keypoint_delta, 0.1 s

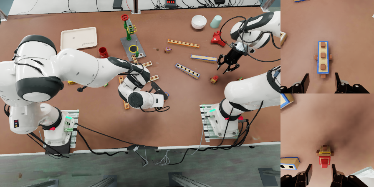R 546 930 564, -30 89 -34, 76 0 -65, 43. L 98 948 354, 37 87 32, 64 0 -76, 54. Camera 1030, -1 92 39, 100 1 0

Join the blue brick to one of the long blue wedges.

R505480499500498495493498501 L500500500497500503503500497
